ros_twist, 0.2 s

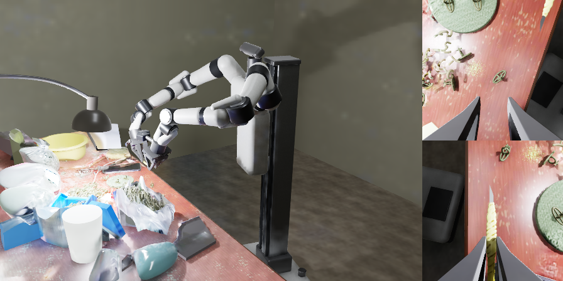R 499 -91 66, -13 56 -82, 97 23 0, 10. L 488 73 97, 19 -35 -92, -86 -51 2, 27. Base. Camera 777 1750 824, -29 -89 -34, -95 30 0

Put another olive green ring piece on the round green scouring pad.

right_twist: {linear: {x: -0.063, y: 0.184, z: -0.044}, angular: {x: 0.06, y: -0.01, z: 0.02}}
right_gripper: {position: 0.000}
left_twist: {linear: {x: -0.102, y: 0.157, z: 0.037}, angular: {x: -0.05, y: -0.09, z: -0.12}}
left_gripper: {position: 0.029}
cmd_vel: {linear: {x: 0.000, y: 0.000}, angular: {z: 0.01}}
